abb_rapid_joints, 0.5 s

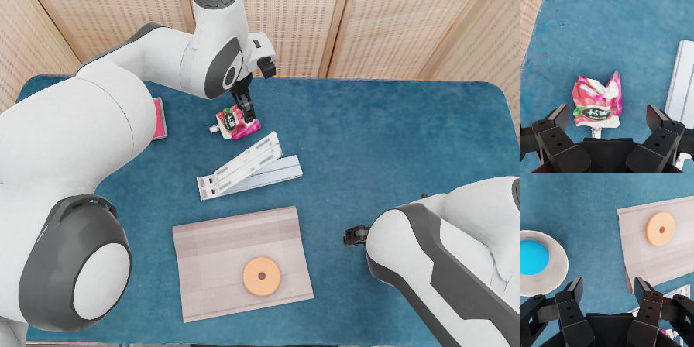R joints 10 -14 -9 -156 27 142 111, 394 -197 173, 3 32 -95, -8 95 31, 59. L joints 2 46 -19 -80 11 127 0, 719 76 111, 2 -9 -100, -89 -45 2, 85. Camera 246 -2 866, 37 2 -93, 8 -100 1
T_ROB_R: MoveAbsJ [9.6,-14.2,-8.9,-156.5,26.8,141.6,110.6], vmax, fine, tool0;
T_ROB_R: g_MoveTo 59.5;
T_ROB_L: MoveAbsJ [1.6,46.5,-19.0,-80.5,11.4,126.7,0.4], vmax, fine, tool0;
T_ROB_L: g_MoveTo 85.0;

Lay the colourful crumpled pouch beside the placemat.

T_ROB_R: MoveAbsJ [9.6,-14.2,-8.9,-156.5,26.8,141.6,110.8], vmax, fine, tool0;
T_ROB_R: g_MoveTo 59.7;
T_ROB_L: MoveAbsJ [-2.6,51.6,-16.1,-70.7,14.0,120.5,-2.4], vmax, fine, tool0;
